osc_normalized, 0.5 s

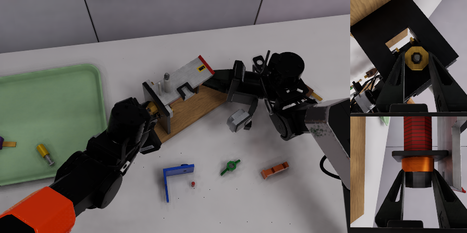R 468 -69 101, 30 96 0, 1 0 100, 30. L 401 52 107, 70 -38 -61, 72 36 60, 26. Camera 71 47 912, 36 -5 -93, -14 -99 0

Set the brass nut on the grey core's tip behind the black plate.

[0.003, -0.002, -0.003, -0.004, -0.004, -0.011, 0.59, -0.009, -0.011, -0.038, 0.264, -0.488, 0.000, 1.00]
